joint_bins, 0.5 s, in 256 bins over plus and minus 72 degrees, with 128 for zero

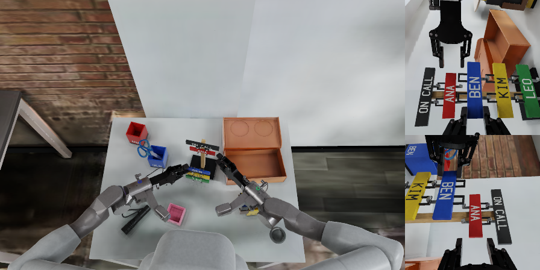R joints 63 70 -104 -123 -23 17 -24, 427 -78 196, 74 67 -6, 8 0 100, 38. L joints -17 59 49 -110 37 -20 6, 404 48 156, 47 -87 -12, -16 4 -99, 24. Camera 15 -21 1214, 45 1 -89, 2 -100 0

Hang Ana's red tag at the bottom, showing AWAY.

59 125 204 128 109 117 148 139 128 128 128 128 128 128 128 0
